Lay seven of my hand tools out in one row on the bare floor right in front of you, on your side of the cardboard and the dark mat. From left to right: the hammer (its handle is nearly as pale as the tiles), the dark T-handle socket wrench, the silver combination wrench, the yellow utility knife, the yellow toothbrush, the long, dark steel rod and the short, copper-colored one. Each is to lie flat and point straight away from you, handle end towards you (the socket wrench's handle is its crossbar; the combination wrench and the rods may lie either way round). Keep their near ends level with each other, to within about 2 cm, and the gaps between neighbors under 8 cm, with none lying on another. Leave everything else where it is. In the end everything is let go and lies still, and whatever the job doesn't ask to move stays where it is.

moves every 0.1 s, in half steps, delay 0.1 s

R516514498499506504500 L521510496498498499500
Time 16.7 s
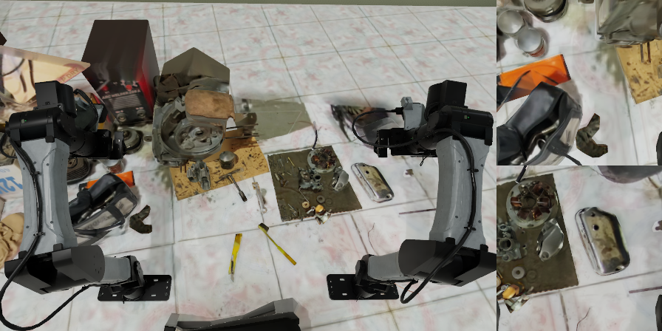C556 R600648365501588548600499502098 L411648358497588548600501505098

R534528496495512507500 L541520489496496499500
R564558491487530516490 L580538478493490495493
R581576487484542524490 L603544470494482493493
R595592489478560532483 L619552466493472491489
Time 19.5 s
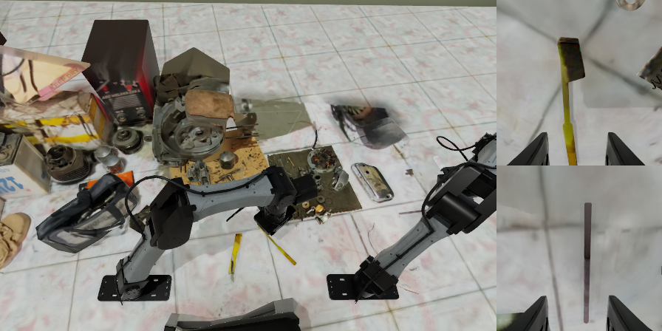C556 R660699358500600503514503401038 L524703330503600501574497567037

R496502488494502504500 L488502491497498507500
R496502488494502504500 L490502492497498507500
R496502490494502504500 L490502492497498507500
R496502490494502504500 L488502491497498507500
R496502490494502504500 L488502491497498507500
R496500490494502504500 L490502492497498507500
R496502490494502504500 L490502492497498507500
R496500490495502502500 L490502492497498507500
R496500490495502502500 L488502491497498507500
R496500490495502502500 L488502491497498507500
R496500490495502502500 L490502492497498507500
R496500490495502502500 L490502492497500507500
R496500490495502502500 L492502493497500507500
R496500490495500502500 L492504493497500507500
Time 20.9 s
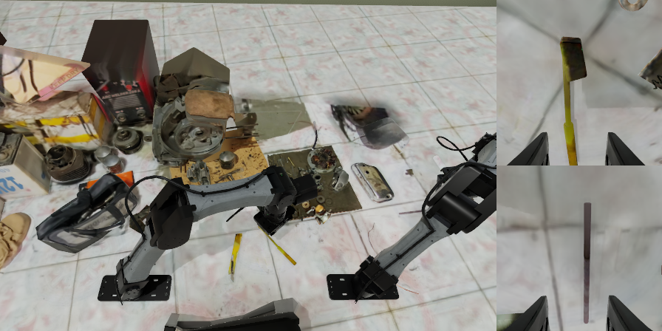C556 R660699358500600502513502401038 L524702330503600501574497567037

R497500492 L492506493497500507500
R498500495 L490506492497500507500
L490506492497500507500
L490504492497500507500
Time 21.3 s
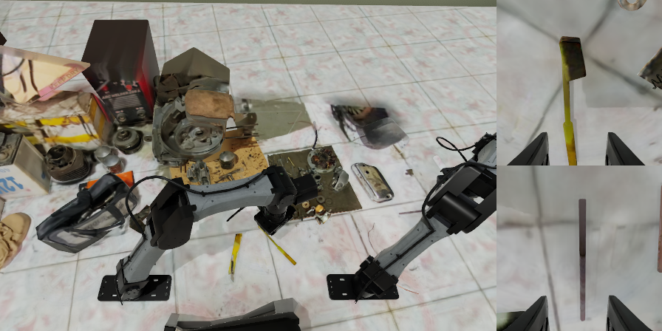C556 R659700357499600501513501401038 L524702330503600501574497567037

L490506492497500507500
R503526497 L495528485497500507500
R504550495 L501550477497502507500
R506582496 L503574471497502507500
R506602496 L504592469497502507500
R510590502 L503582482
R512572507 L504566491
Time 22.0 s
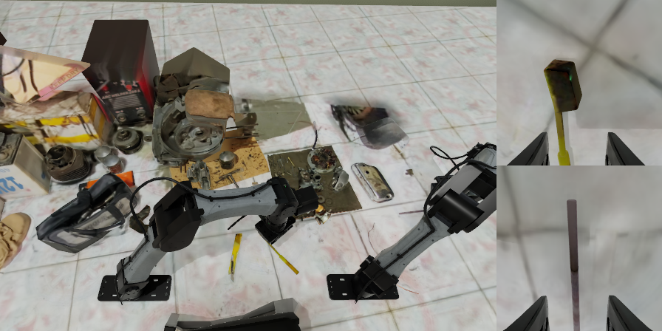C556 R658713355496600498512498401038 L524713326500600500576500565036

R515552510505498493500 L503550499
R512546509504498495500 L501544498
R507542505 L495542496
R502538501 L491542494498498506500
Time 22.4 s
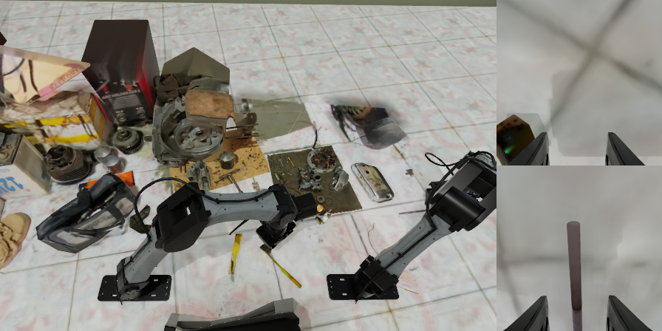C556 R660719356498600500512500401038 L526719326502600501575498566036

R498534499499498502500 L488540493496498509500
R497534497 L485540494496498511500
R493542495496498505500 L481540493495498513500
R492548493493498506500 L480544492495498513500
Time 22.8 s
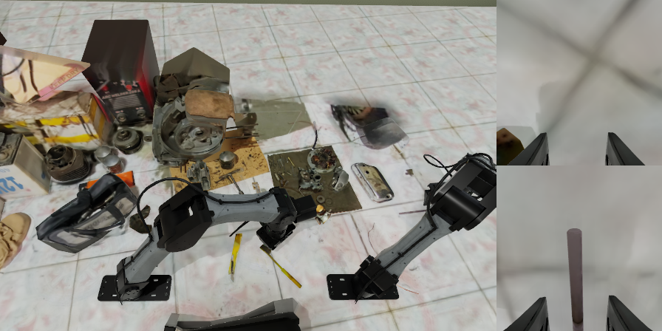C556 R660720356498600500512500401038 L526721326502600500575498566036

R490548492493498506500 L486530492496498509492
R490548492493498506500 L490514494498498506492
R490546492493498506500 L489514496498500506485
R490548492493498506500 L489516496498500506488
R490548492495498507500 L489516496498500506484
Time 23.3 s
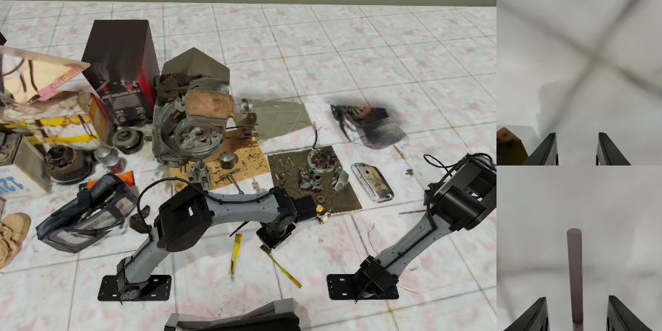C556 R660720356498600500512500401038 L526721326502600500575498566021

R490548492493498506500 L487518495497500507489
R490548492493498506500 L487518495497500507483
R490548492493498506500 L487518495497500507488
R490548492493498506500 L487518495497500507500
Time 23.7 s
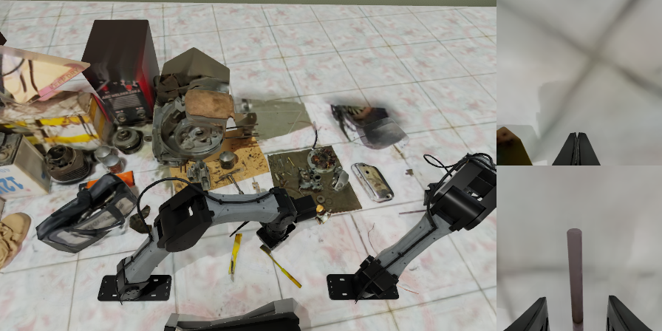C556 R660720356498600500512500401038 L526721326502600500575498566000

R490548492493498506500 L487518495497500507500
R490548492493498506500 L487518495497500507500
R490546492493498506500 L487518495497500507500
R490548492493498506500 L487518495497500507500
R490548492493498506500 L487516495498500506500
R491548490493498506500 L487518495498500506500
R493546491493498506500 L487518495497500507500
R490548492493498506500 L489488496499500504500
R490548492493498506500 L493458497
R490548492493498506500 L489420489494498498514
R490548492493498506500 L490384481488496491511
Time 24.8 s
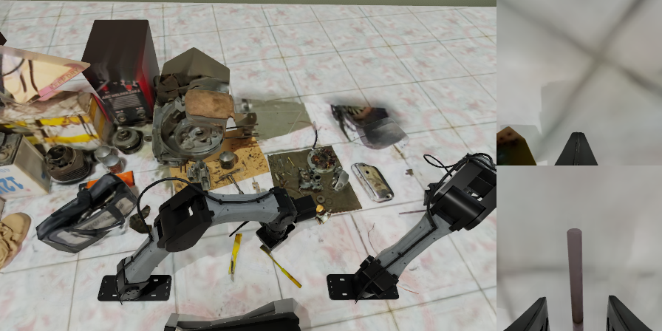C556 R660720356498600500512500401038 L525719326500600499575500566002

R490548492493498506500 L487380458481494482527
R490548492493498506500 L482378439474490472519
R491548490493498506500 L482400437477492476517
R491548490493498506500 L480430442480492481508
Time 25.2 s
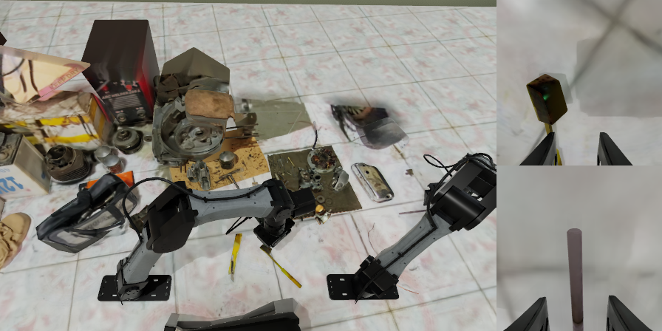C556 R660720356498600500512500401038 L523705320509599490573500568030

R490548492493498506500 L492458462487494488505
R490546492493498506500 L496472473492496493500
R490548492493498506500 L503470486497498492500
R490548492493498506500 L504468491499498491500
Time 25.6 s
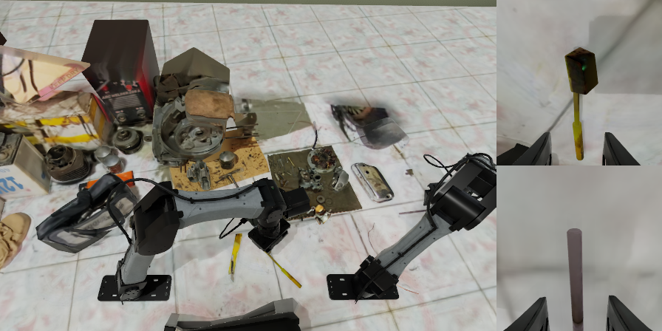C556 R660720356498600500512500401038 L522704316510598485572503569033

R490548492493498506500 L503468493499500491500
R490548492493498506500 L502470494499500491500
R491548490493498506500 L502470494499500491500
R490546492493498506500 L502470494499500491500
R490548492493498506500 L502470494501500492500
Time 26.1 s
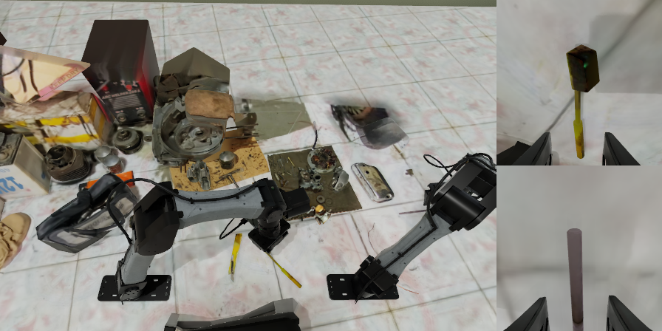C556 R660720356498600500512500401038 L522704315511598485572503570033

R490548492493498506500 L501470496501500492500
R491548490493498506500 L501470496501500492500
R491548490493498506500 L501470496501500492500
R490548492493498506500 L501470496501500492500
R490548492493498506500 L501470496501500492500
R490548492493498506500 L501472496501500492500
R490548492493498506500 L501478496
R490546492493498506500 L500490496
R490548492493498506500
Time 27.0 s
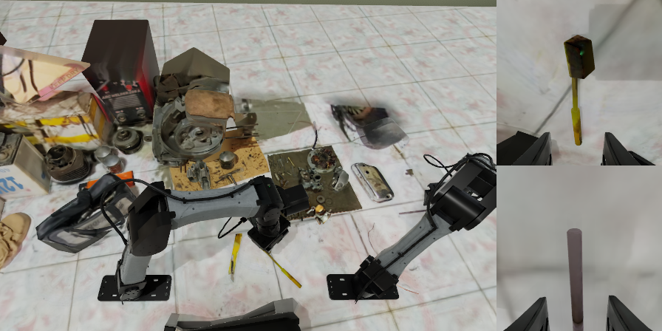C556 R660720356498600500512500401038 L522700315515598486572499570033

R490548492493498506500
R491548490493498506500
R493546491493498506500 L503522493
R490548492493498506500 L507542488
R490548492493498506500 L513566484
R490548492493498506500 L522580483499502497500
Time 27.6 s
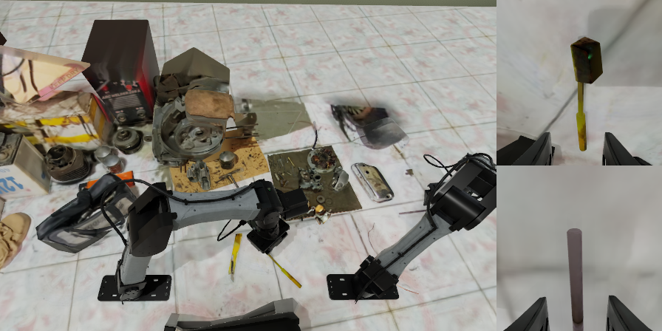C556 R660720356498600500512500401038 L521704313513598485572501569033

R490546492493498506500 L527580487
R490548492493498506500 L527580491
R490548492493498506500 L523570496
R491548490493498506500 L518560499
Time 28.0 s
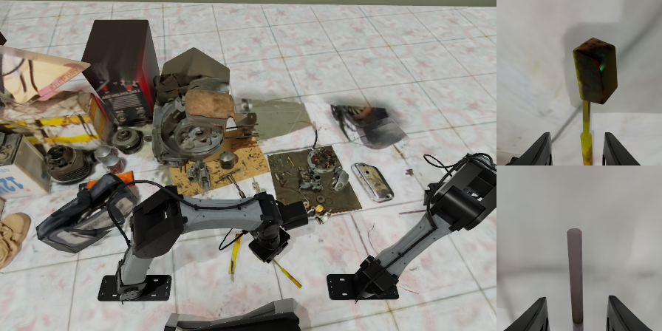C556 R660720356498600500512500401038 L524714311514598485573500568033

R491548490493498506500 L515550500
R490548492493498506500 L513548499
R490548492493498506500 L507546499500500504500
R490548492493498506500 L501548496500500506500
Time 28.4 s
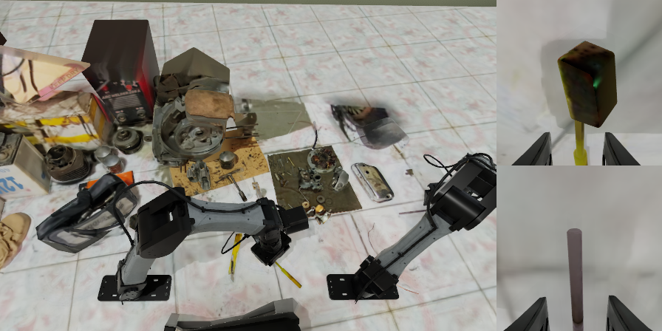C556 R660720356498600500512500401038 L526718310516598485573499568033

R490548492493498506500 L496546499498500510500
R490548492493498506500 L494546500498500510500
R491548490493498506500 L493546501497500512500
R491548490493498506500 L493544501498500510500
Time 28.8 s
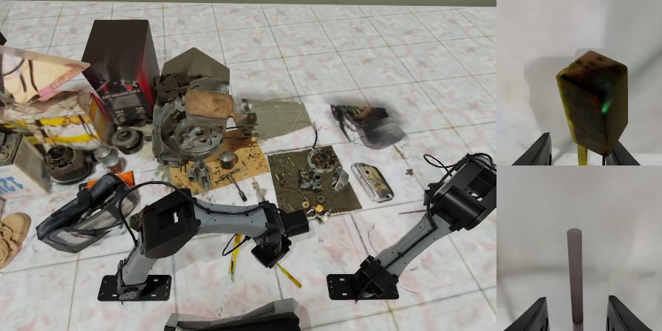C556 R660720356498600500512500401038 L525721310514598485573500568033

R490548492493498506500 L497528501500498506495
R490548492493498506500 L503514503501498503495
R490548492493498506500 L501514503501498503486
R490548492493498506500 L499516502501500503488
